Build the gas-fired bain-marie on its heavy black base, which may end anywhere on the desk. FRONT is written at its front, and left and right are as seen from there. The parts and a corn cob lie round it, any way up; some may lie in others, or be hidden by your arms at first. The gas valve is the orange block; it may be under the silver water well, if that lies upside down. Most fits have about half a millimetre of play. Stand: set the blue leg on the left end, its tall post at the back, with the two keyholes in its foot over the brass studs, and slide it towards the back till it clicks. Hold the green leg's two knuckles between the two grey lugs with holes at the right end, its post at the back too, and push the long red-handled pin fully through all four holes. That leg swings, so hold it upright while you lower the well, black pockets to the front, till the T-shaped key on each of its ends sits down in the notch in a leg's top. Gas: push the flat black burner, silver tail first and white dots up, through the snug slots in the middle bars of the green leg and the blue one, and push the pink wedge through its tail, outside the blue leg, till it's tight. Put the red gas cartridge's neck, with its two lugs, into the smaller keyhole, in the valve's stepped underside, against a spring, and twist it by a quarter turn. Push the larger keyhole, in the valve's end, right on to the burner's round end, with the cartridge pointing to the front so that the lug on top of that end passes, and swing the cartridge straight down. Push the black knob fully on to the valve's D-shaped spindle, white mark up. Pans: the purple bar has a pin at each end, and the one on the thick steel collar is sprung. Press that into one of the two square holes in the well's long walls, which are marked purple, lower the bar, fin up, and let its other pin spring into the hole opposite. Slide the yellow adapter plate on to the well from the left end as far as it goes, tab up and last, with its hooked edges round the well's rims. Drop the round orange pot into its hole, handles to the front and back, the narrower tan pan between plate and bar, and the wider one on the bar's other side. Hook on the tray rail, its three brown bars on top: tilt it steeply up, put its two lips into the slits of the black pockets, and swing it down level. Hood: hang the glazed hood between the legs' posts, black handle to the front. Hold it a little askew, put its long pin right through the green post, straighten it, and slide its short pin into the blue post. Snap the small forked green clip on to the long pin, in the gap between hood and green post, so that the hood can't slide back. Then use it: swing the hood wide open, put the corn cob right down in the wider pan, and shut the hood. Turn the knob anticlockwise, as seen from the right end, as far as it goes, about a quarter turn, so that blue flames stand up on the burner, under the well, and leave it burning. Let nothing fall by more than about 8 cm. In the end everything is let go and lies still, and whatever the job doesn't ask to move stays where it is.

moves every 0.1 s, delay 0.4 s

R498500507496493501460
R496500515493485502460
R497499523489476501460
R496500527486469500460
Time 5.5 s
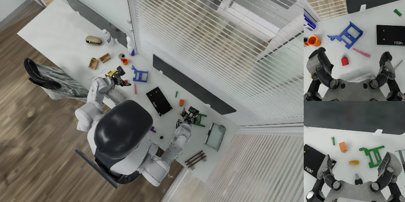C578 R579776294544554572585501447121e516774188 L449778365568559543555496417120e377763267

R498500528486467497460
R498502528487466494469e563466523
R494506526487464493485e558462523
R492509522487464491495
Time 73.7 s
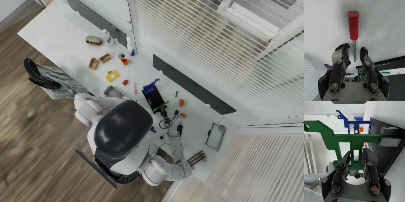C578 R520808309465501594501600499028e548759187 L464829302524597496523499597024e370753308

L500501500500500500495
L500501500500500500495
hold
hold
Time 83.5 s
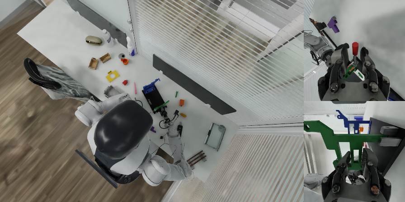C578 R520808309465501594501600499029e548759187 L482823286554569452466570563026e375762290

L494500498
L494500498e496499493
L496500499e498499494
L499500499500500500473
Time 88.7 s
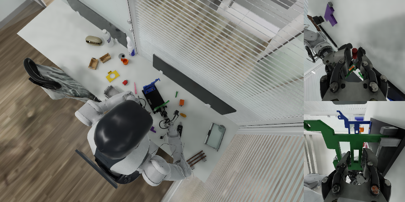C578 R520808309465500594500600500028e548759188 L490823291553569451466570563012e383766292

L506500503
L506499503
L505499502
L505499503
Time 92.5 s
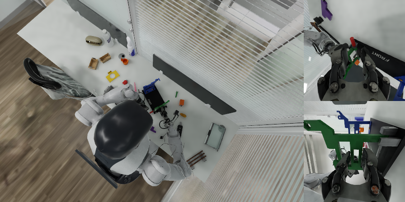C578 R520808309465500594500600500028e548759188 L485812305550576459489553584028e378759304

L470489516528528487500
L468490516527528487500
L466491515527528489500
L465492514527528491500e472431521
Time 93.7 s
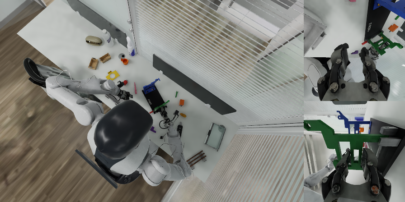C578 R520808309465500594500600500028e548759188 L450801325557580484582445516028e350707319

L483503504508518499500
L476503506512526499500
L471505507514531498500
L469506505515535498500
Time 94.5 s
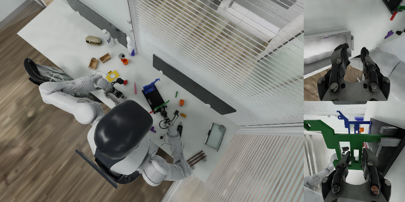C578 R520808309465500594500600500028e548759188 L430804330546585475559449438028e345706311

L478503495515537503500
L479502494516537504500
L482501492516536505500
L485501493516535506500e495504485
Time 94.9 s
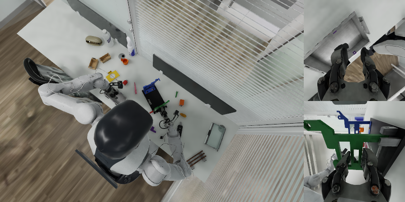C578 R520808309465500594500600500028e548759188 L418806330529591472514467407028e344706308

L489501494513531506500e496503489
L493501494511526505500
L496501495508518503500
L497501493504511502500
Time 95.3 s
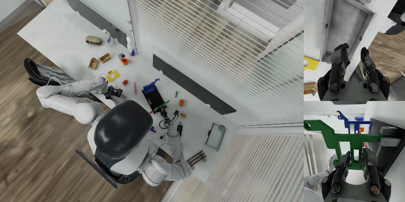C578 R520808309465500594500600500028e548759188 L408808329507599486463490408028e342706305

L499500496502506501500
L501500496
L501500497
L501500498
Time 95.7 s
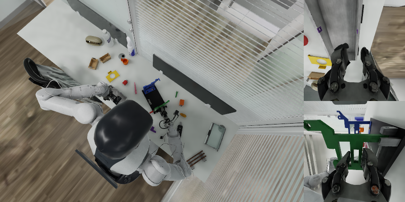C578 R520808309465500594500600500028e548759188 L405808329499600499439498421028e341707302

hold
hold
hold
hold
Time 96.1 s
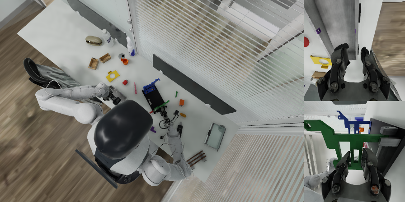C578 R520808309465500594500600500028e548759188 L405808328499600499437498422028e341706302

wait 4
L500512498
L501523496
L500527497
L499524499
L498520501
L499516501
L499512502
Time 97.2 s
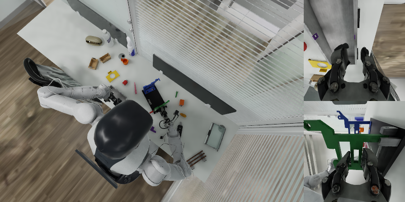C578 R520808309465500594500600500028e548759188 L406815326500600499438499422028e344706307

L499509502
L499508502
L499507502
L499506502
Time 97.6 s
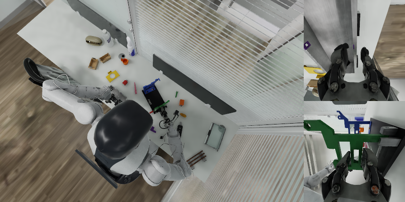C578 R520808309465500594500600500028e548759188 L406822326499600498437498422028e348705316

L499506503
L499506503
L498505503
L497503501500500501471
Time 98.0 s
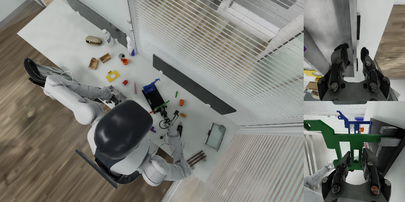C578 R520808309465500594500600500028e548759188 L406825326499600498437498422028e352703323

L498502501500499500471
L500500502501500500484
hold
L500500502
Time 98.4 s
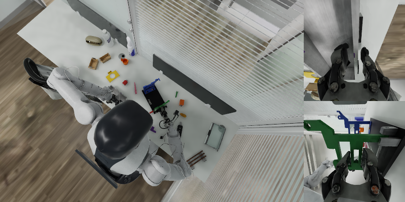C578 R520808309465500594500600500028e548759188 L406827326499600498437498422016e359699331

L500500502
L499500502
L499500502
hold
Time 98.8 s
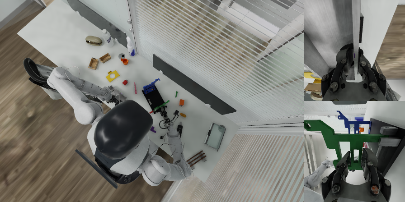C578 R520808309465500594500600500028e548759188 L406827326499600498438498422003e360699331

hold
hold
L500488501
L500475501
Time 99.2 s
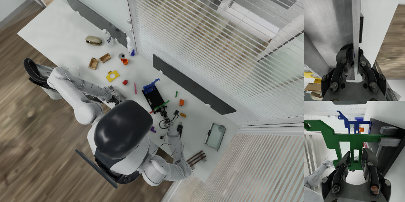C578 R520808309465500594500600500028e548759188 L406827326499600499437498422003e357700328

L513469502500496497498e469517451
L517468506
L528474502498501500498
L540478501496502501498
L552473504497506500498
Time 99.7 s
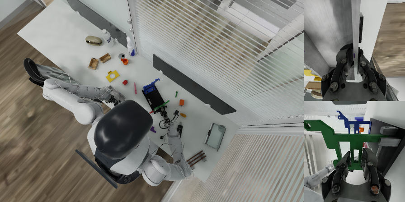C578 R520808309465500594500600500028e548759188 L405820326498600498438497422003e349705318

L557468503497508500498
L560462502499512498498
L560458503501516496498
L556458501504517494498
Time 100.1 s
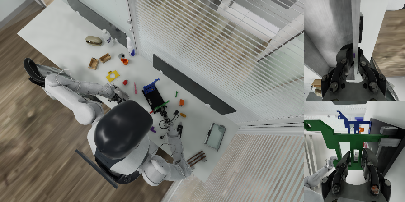C578 R520808309465500594500600500028e548759188 L419810325497600491437491422003e357699327

L554459501506517493498
L545467499505513494498
L540475500505509495498
L529485500504505497498
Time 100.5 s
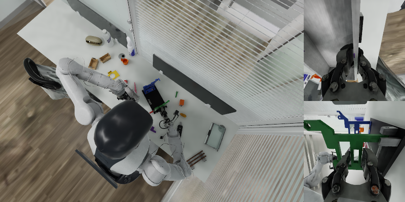C578 R520808309465500594500600500028e548759188 L442794325499600491424493435003e378686342

L522491501503503498498
L529493500503502499498
L541493500503503499498
L554500500503504500498
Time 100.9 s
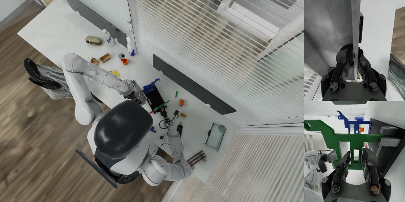C578 R520808309465500594500600500028e548759188 L457784324504600497415501447003e391679345

L561507499502503502498
L554510497501504503498
L544510498500504502498
L530507498499502501498
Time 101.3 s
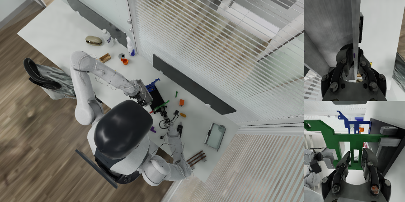C578 R520808309465500594500600500028e548759188 L472783324503600500414503450003e407676346

L522504497498501501498
L512502498
L507500499
L503499499
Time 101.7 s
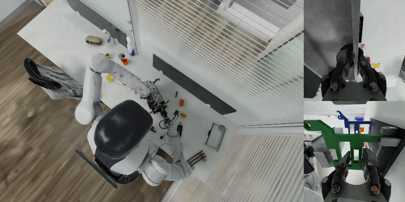C578 R520808309465500594500600500028e548759188 L489787324499600501411500454003e427677345

L503499498
L503499498
L503499498
L503499498
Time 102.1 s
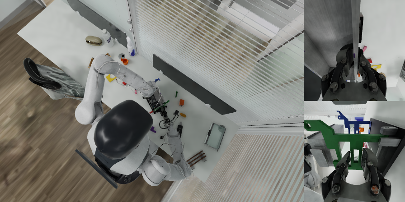C578 R520808309465500594500600500028e548759188 L491787323498600500411498454003e430679345

L503499498
L502499499
hold
hold
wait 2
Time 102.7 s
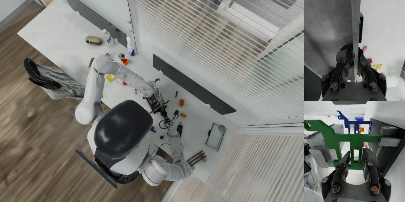C578 R520808309465500594500600500028e548759188 L492787323498600499411498454003e430679345

R500500500501500501500
hold
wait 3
R500500499
R500500499501500501500
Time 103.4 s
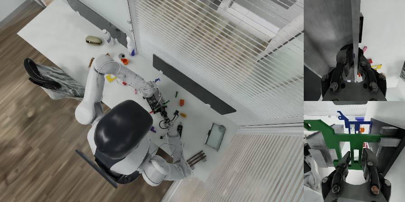C578 R520808309466499594500600501028e548759188 L492787323498600499411498454003e431679345

hold
hold
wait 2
L501502500
L501505501501501499498
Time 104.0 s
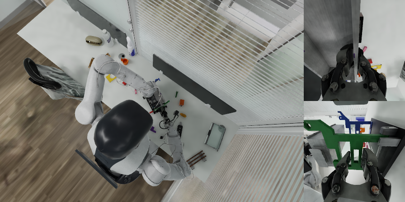C578 R520808309466498594499600502028e547760188 L492787323498600499411498454003e431679345

L500507500
L498505499
L497505499
L498506499
L498508499
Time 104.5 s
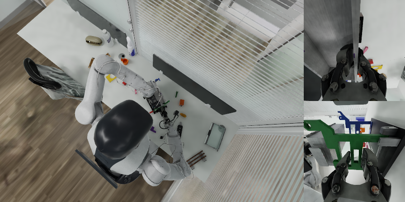C578 R520808309466498594499600502028e547760188 L493788324500600500411500454003e431679345

L498506500
L498505500
L499506500
L499508500
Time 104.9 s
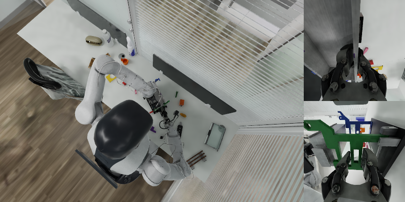C578 R520808309466498594499600502028e547760188 L492790323500600500411500455003e431680345

L499506500
L498503500
hold
hold
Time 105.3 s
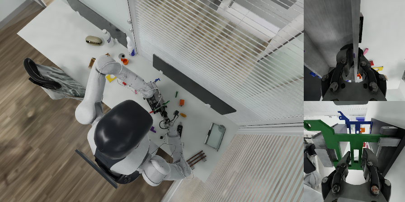C578 R520808309466498594499600502028e547760188 L492792323500600500411500455003e432681345

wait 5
L502500501500500499498
L504500502
L505500503
L505499502
L503501500
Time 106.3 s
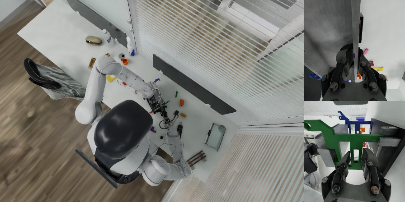C578 R520808309466498594499600502028e547760188 L492793323500600500411500455003e432682345

L501504500
L501506500
L501504501
L500505501e505497497
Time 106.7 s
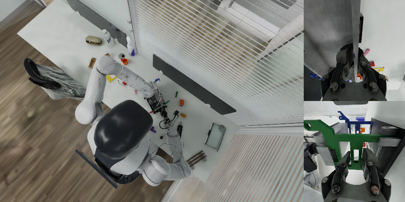C578 R520808309466498594499600502028e547760188 L494793324500600500411500455003e432683345

L499506500e505497497
L498506500
L498504500
L498504500
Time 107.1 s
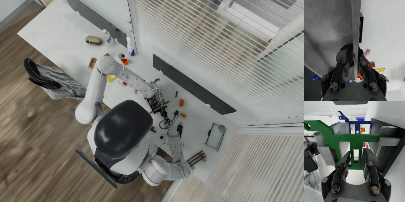C578 R520808309466498594499600502028e547760188 L494795324501600500411501454003e433683345

L499506500
L499507500
L499505499e505497497
L499502499e504495497
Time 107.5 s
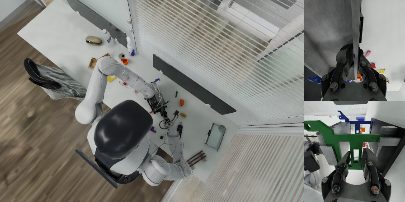C578 R520808309465498594498600502028e547760188 L494796324501600500411501454003e435683345

L500500500
hold
hold
hold
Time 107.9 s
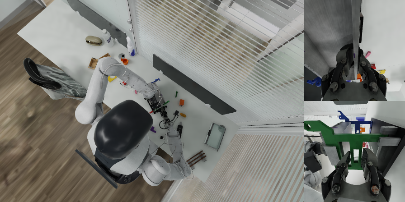C578 R520808309465498594498600502028e547760188 L494798324501600500411501454003e436683344

L500500500
L500499500
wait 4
R500500500500500500514 L500499500500500500528
R500500500500500500514 L500499500500500499528
R501500500500500500509 L500500500500500500520
hold
hold
